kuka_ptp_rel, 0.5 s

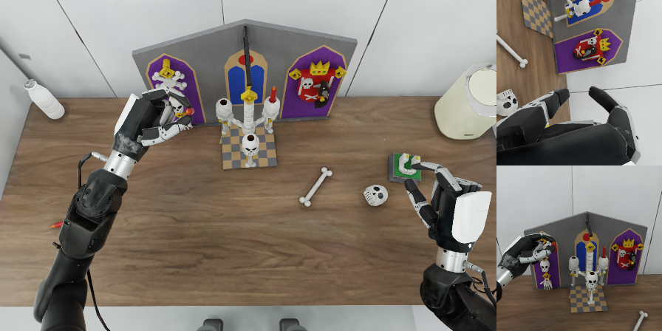R joints -1 -66 39 -30 -6 24 -64, 396 -321 248, 83 42 -37, 45 -11 89, 25, tips -9 132 178, -6 178 172, -12 129 110, -34 125 105, -51 127 109. L joints -31 33 -14 -17 -36 25 4, 493 109 325, -6 -98 20, 89 4 45, 9, tips 50 142 167, 46 172 161, 41 131 105, 62 128 97, 78 128 96. Camera 149 0 849, 41 0 -91, -1 -100 0

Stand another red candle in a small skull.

R: GRIP(32.3)
R: SET_index({index_x -0.2, index_y 0.9, index_z 0.2})
L: PTP_REL {A1 -12.88, A2 2.39, A3 -14.38, A4 5.01, A5 -30.22, A6 -0.04, A7 28.03}
L: GRIP(0.0)
